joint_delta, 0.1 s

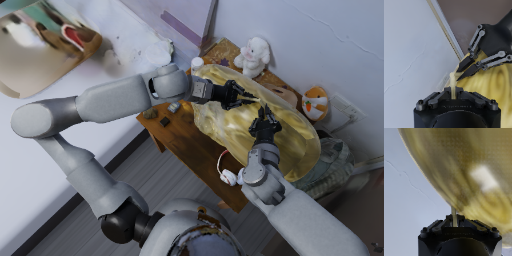R joints -77 -72 77 131 -37 11 -41, 478 -25 547, 90 18 -41, -41 71 -57, 9. L joints 108 30 -87 -112 -78 16 28, 486 9 549, 41 -80 -42, -86 -20 -46, 9. Camera 87 54 1268, 30 14 -94, 41 -91 0

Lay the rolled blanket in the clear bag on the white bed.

R502500502501502500499517 L501499499499501501500491
